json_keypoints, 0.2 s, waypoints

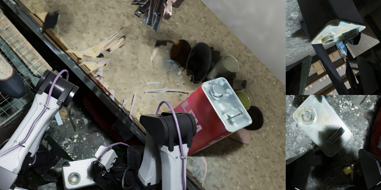R 192 -85 -192, 25 56 -79, 95 -28 11, 86. L 164 61 -233, 20 -66 -73, 81 -32 50, 86. Camera -70 177 870, 47 -27 -84, 17 -90 39
{"right": {"points": [161.6, -151.6, -97.0, 141.4, -69.9, -197.5, 242.4, -99.3, -186.0]}, "left": {"points": [140.2, 139.3, -145.2, 206.4, 43.8, -206.1, 121.1, 77.3, -259.2]}}

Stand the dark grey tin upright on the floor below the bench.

{"right": {"points": [158.1, -151.8, -91.8, 136.9, -71.3, -193.4, 238.4, -103.6, -183.9]}, "left": {"points": [139.9, 133.7, -134.6, 210.0, 38.5, -191.9, 125.2, 70.4, -248.7]}}
